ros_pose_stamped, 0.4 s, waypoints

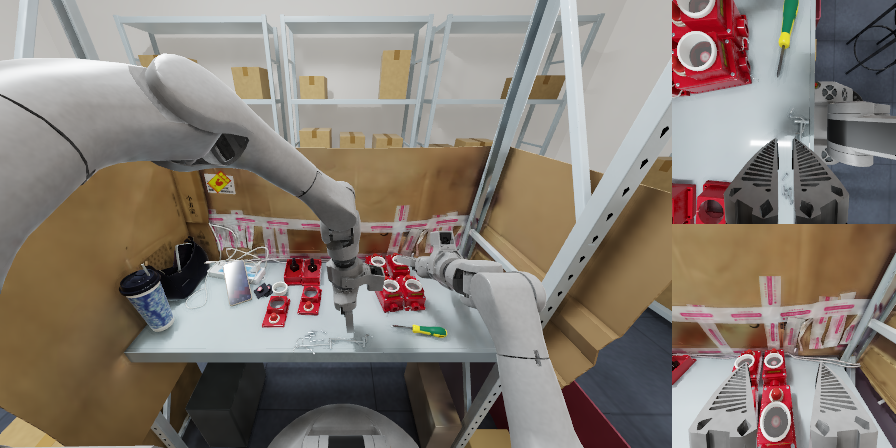R 500 -249 146, 87 0 -50, 0 -100 0, 119. L 327 -15 38, 3 -8 -100, -100 -1 -3, 25. Base. Camera -117 26 618, 88 0 -48, 0 -100 0
right_pose: {position: {x: 0.5000, y: -0.2485, z: 0.1458}, orientation: {x: -0.865, y: 0.001, z: -0.502, w: 0.000}}
right_gripper: {position: 0.1187}
left_pose: {position: {x: 0.3274, y: -0.0149, z: 0.0385}, orientation: {x: 0.711, y: -0.702, z: 0.039, w: 0.019}}
left_gripper: {position: 0.0251}
base: {forward: 0.0000, left: 0.0000, turn_left: 0.000}

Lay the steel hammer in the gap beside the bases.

right_pose: {position: {x: 0.5000, y: -0.2485, z: 0.1458}, orientation: {x: -0.865, y: 0.000, z: -0.502, w: 0.000}}
left_pose: {position: {x: 0.3142, y: -0.0168, z: 0.0383}, orientation: {x: 0.687, y: -0.727, z: 0.000, w: 0.001}}
left_gripper: {position: 0.0259}
base: {forward: -0.0003, left: 0.0002, turn_left: 0.000}
